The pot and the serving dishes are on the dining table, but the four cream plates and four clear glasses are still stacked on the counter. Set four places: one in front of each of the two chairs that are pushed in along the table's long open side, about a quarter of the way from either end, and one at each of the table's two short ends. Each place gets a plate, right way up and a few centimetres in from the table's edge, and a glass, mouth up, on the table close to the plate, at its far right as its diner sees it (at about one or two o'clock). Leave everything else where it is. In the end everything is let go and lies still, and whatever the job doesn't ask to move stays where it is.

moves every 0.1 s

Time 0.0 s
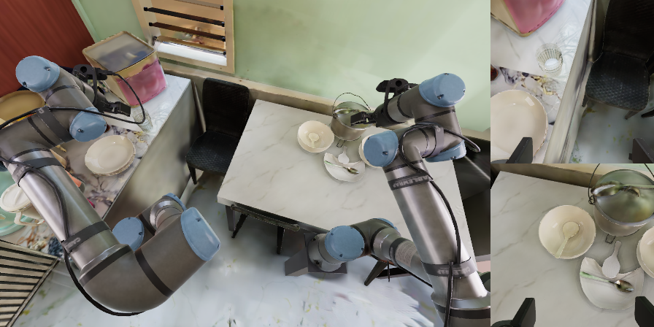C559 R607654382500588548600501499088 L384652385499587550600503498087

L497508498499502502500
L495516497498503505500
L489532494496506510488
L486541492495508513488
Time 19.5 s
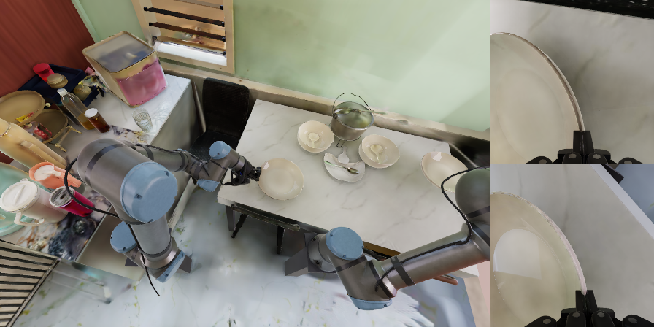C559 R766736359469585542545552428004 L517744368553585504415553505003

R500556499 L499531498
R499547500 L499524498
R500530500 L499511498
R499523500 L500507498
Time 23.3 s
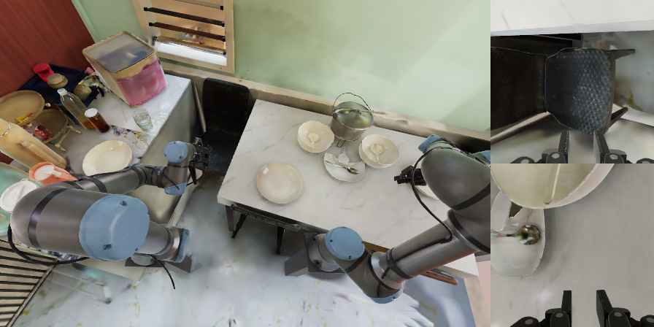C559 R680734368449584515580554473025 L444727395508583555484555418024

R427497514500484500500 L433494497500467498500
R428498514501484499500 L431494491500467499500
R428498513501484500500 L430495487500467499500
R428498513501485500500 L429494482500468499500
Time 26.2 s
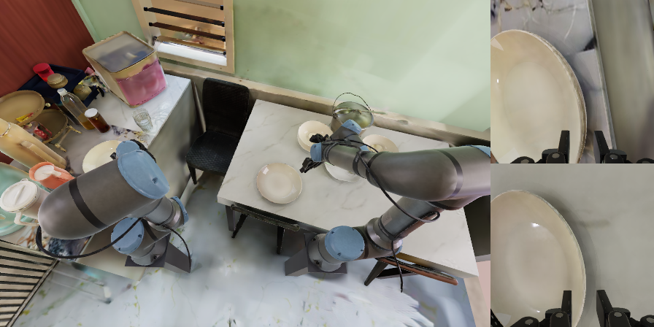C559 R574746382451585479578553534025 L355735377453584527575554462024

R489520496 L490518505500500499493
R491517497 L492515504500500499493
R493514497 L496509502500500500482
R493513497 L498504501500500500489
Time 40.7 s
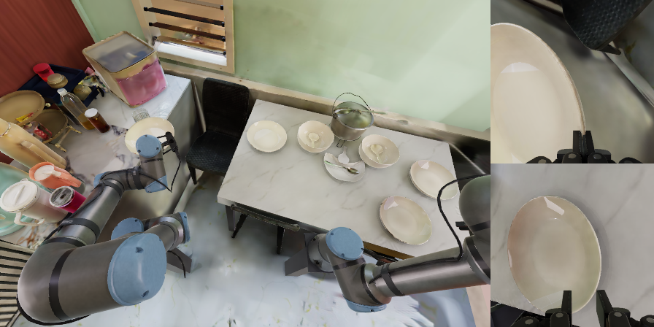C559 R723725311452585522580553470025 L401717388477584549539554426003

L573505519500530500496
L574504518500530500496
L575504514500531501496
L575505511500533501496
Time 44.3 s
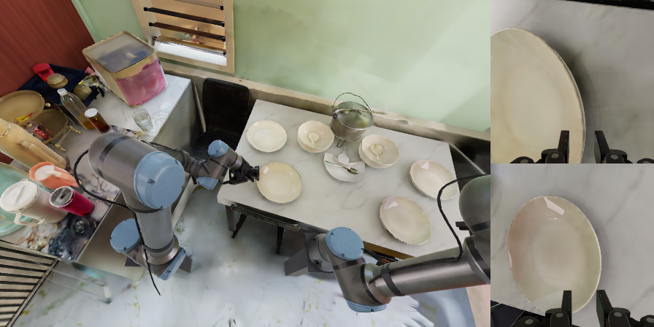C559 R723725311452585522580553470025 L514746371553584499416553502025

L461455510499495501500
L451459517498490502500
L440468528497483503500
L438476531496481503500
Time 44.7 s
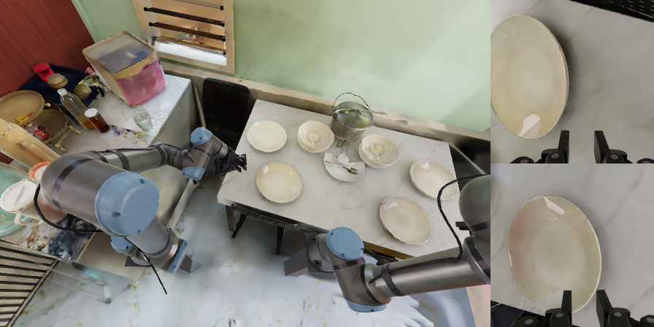C559 R723725311452585522580553470025 L496732378551586504415551489025

L436482534496479503500
L436482534496479504500
L436483534496479504500
L436482535496479504500
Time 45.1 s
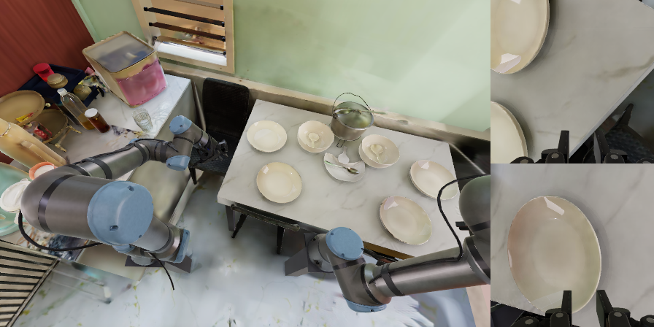C559 R723725311452585522580553470025 L473726390545589512419546464025

L436481534497479503500
L435481534497479504500
L435481532497479504500
L434481532496479504500
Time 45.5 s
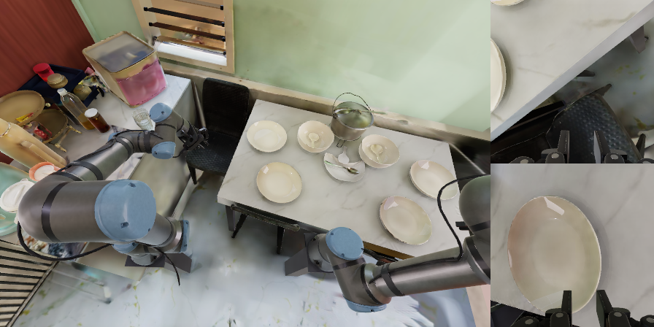C559 R723725311452585522580553470025 L449719402536591520429541442025

L434481530496479503500
L433481530496479503500
L434482528497479504500
L433482528496479504500
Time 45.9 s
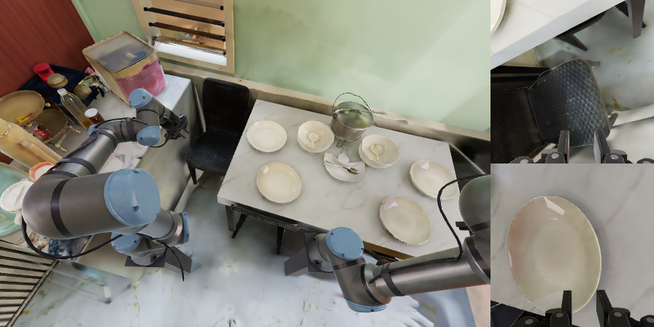C559 R723725311452585522580553470025 L425712413526593524446535423025

L433483527496479504500
L432482526496479503500
L432482524496479504500
L431482524496478503500
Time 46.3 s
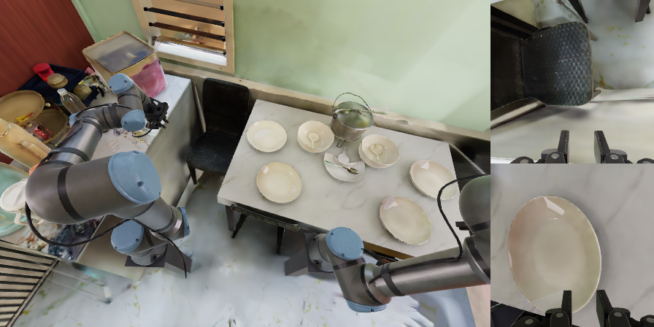C559 R723725311452585522580553470025 L400705422515596525467529410025

L431482524496478504500
L432483523496479503500
L432485523496479504500
L431488524496479503500
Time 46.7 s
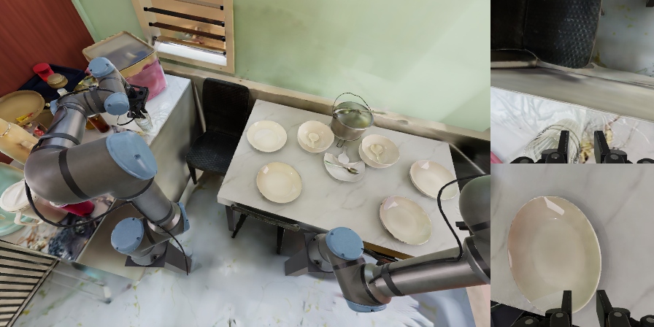C559 R723725311452585522580553470025 L375699431505597523491523403025

L445504522497483503500
L459519520497487502500
L481528512499494501500
L490525508
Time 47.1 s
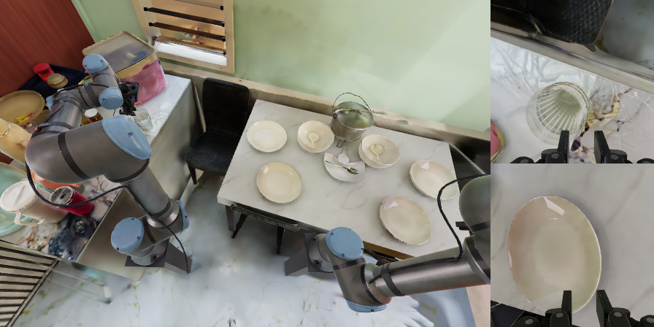C559 R723725311452585522580553470025 L362705437499598521505521402025

L499516502
L500508501
hold
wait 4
L500507500
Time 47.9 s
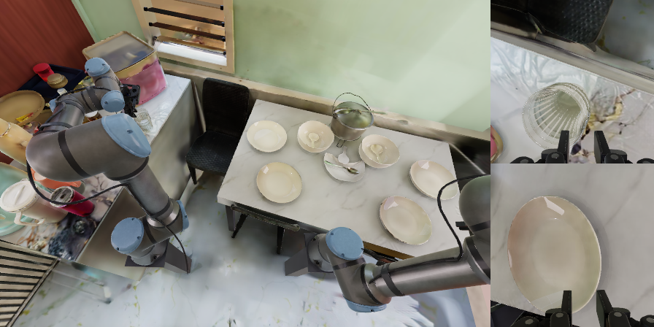C559 R723725311452585522580553470025 L362707438499598521505521402025

L500513502
L499520504
L500522504
L500521504
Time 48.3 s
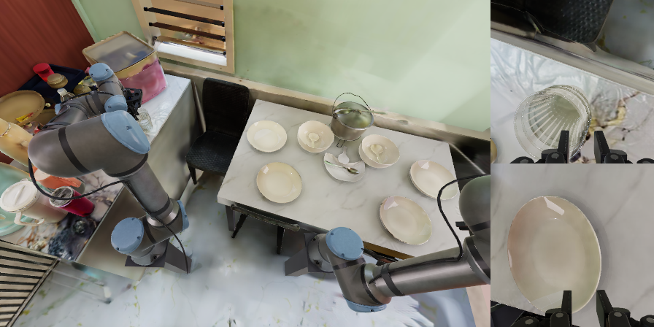C559 R723725311452585522580553470025 L361714439499598521505521402025

L500517503
L499514503
L499513503
L500509502500500500494
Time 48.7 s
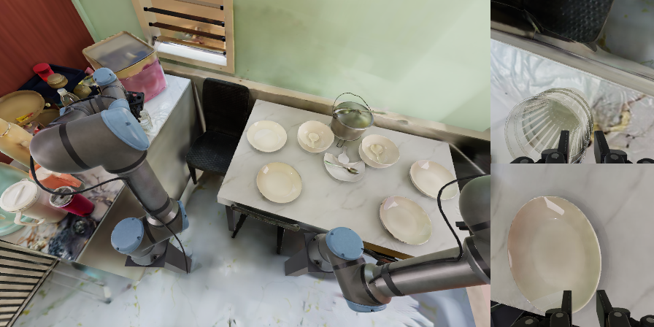C559 R723725311452585522580553470025 L361719440499598521505521402025

L500504501500500500494
L500501500500500500475
L500500500500500500480
L500500500500500500481
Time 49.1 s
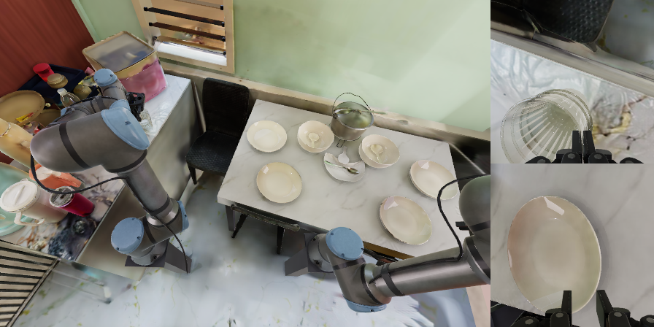C559 R723725311452585522580553470025 L361720440499598521505521402004

L500500500500500500495
L500500500500500500495
L500500500500500500495
L500493500
L500487500
L499475501
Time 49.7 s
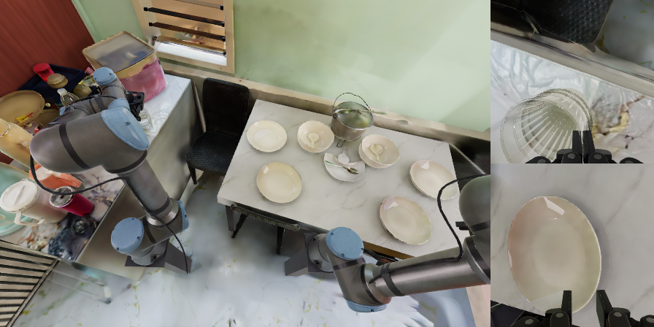C559 R723725311452585522580553470025 L362718440500598520505520402004

L499467501
L499462501
L499462501
L499468501
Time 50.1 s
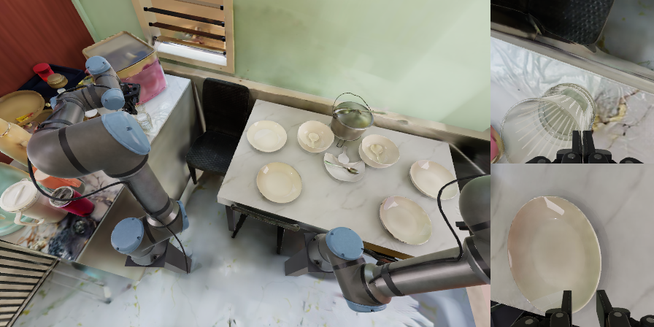C559 R723725311452585522580553470025 L361706440500598520505520402004

L499475501
L500486500
L499492501
L500497500
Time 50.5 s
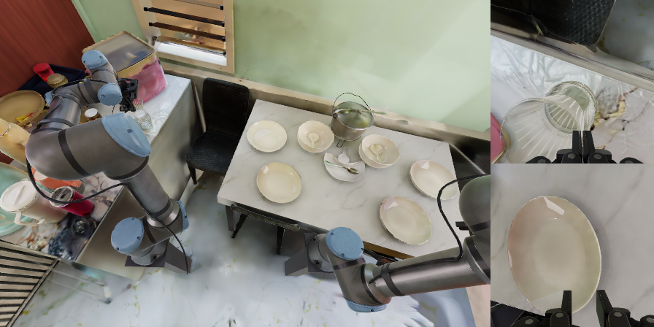C559 R723725311452585522580553470025 L361702440500598520505520402004

L500497500
L500498500
L500498500
L500498500
L500498500
L499498500
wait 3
L505493499
L511486498
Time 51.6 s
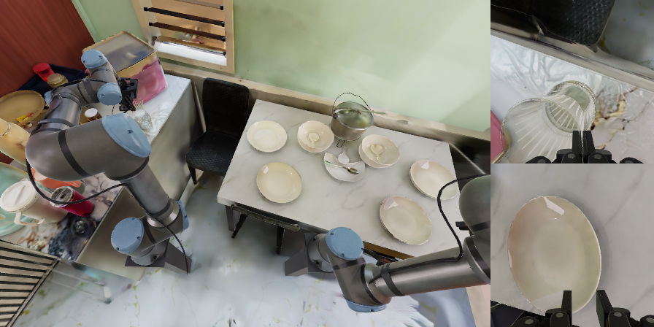C559 R723725311452585522580553470025 L362701440500598520505520402004

L526479496500501501495
L536476494500502501495
L554485491500506500495
L563495489500509500495
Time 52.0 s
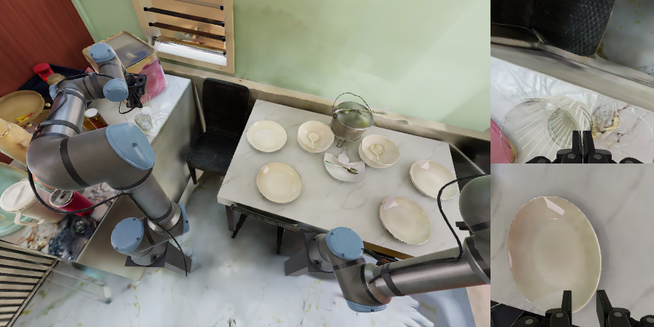C559 R723725311452585522580553470025 L377694438500598520501520402004

L571506487500511500495
L571508487500511500495
L571509487500511500495
L572508487500511500495
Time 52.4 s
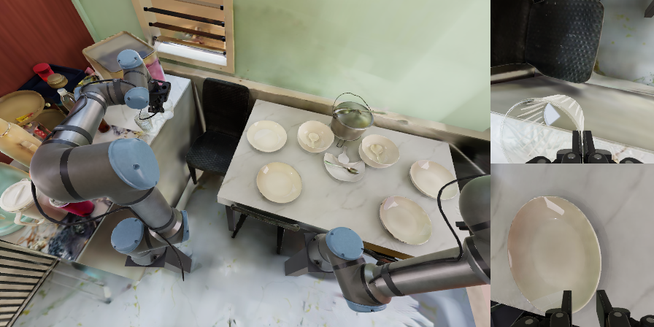C559 R723725311452585522580553470025 L403697433503598520487520403004

L572508487500511500495
L571509486500511500495
L571509487500511500495
L571509486500511501495
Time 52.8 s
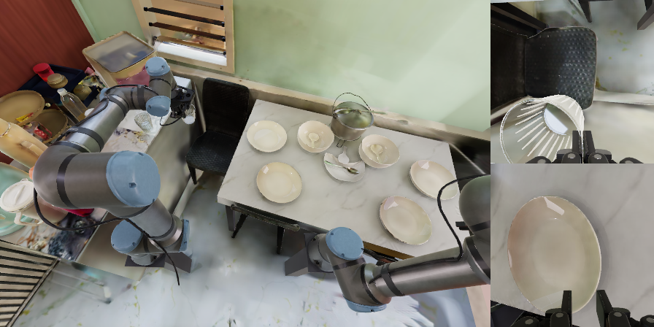C559 R723725311452585522580553470025 L429700429506598520473521406004

L571509487500511501495
L571511487500511500495
L571511487500511500495
L572509488500511500495
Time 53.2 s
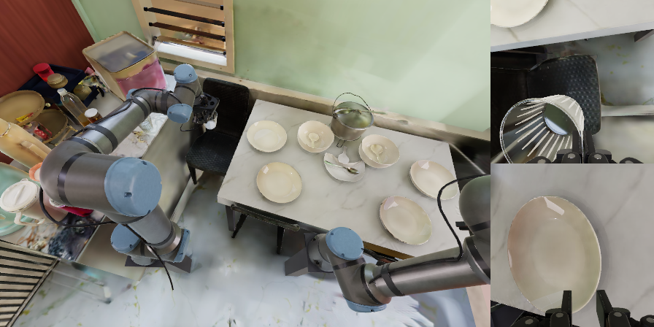C559 R723725311452585522580553470025 L455703424508598519460521411004

L572509488500511500495
L571509488500511500495
L571509488500511500495
L571509488500511501495
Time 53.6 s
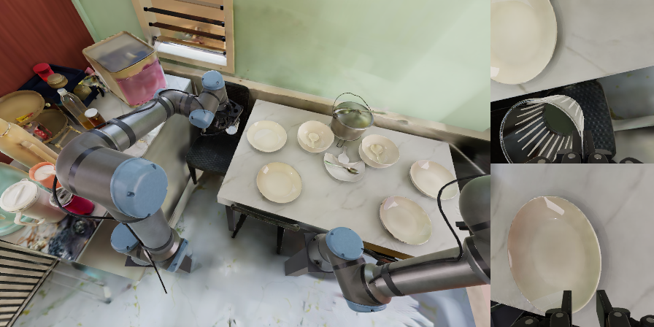C559 R723725311452585522580553470025 L482706419511598518448521417004

L572509488500511500495
L572510487500511500495
L572510487500511500495
L572510487500511500495
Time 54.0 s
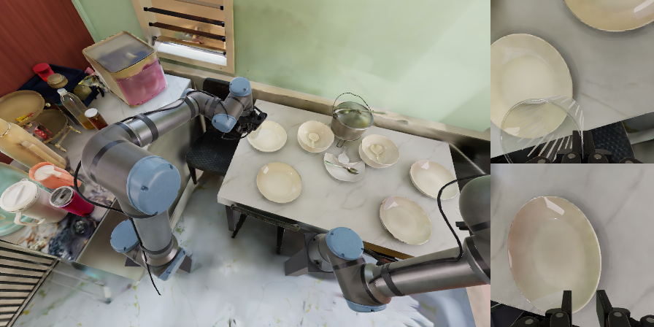C559 R723725311452585522580553470025 L508709415514598516437521425004

L571509488500511500495
L571510487499511500495
L572511487499511501495
L572512487500511501495
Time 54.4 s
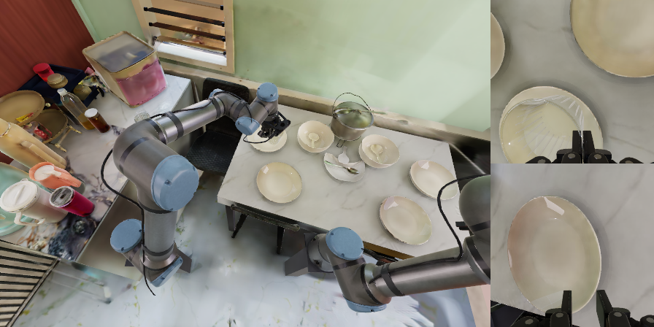C559 R723725311452585522580553470025 L534713410515598513427520435004

L566524488500511500495
L560535489500510500496
L538552493500506500495
L520559496
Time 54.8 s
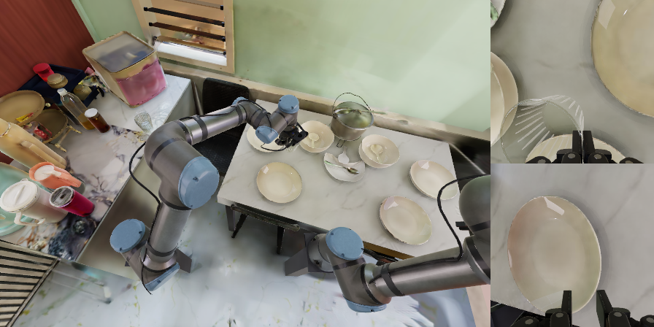C559 R723725311452585522580553470025 L553726407517598512421521443004

L503556499
L502546499
L500530500
L499523499
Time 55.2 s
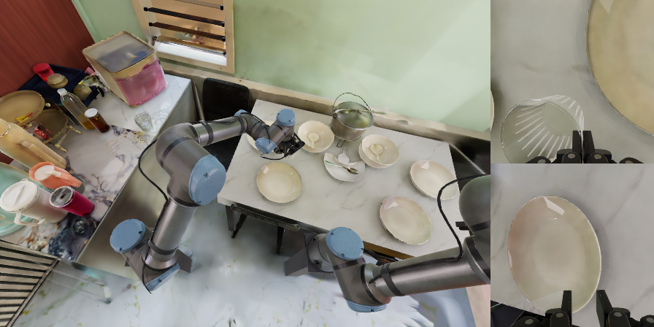C559 R723725311452585522580553470025 L553740407517598512421521443004

L499512499
L500507499
L500503500
L500503500
L500502500
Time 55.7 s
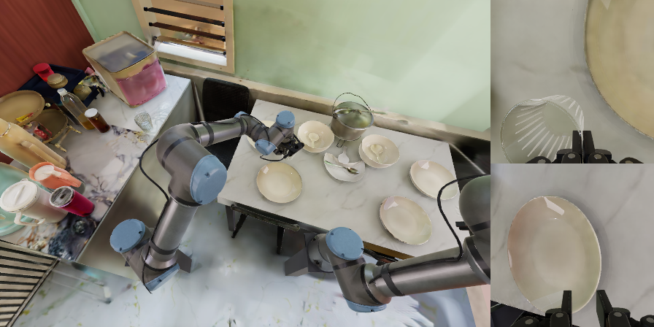C559 R723725311452585522580553470025 L553742407517598512421521443004

hold
hold
hold
L500500500500501500521
